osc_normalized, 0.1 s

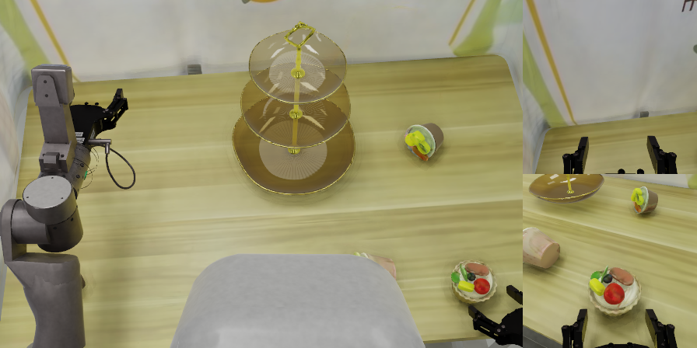R 263 -374 46, 80 34 -49, 38 -92 -1, 70. L 577 241 242, 95 -12 -28, -12 -99 2, 70. Camera -79 27 1047, 52 -4 -85, -7 -100 0

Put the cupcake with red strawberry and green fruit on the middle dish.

[0.052, 0.021, -0.036, 0.000, 0.000, 0.000, -1.00, 0.000, 0.000, 0.000, 0.000, 0.000, 0.000, -1.00]
